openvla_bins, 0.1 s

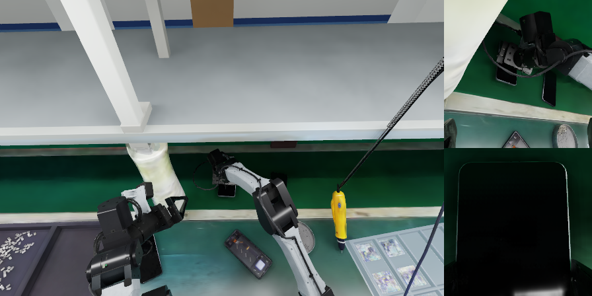R 26 148 981, 9 26 96, 99 2 -10, 80. L -147 168 607, 42 -25 87, 77 -42 -49, 98. Camera 839, -2 -68 -74

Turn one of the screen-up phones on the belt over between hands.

126 120 119 128 124 132 166 139 129 128 121 149 119 255
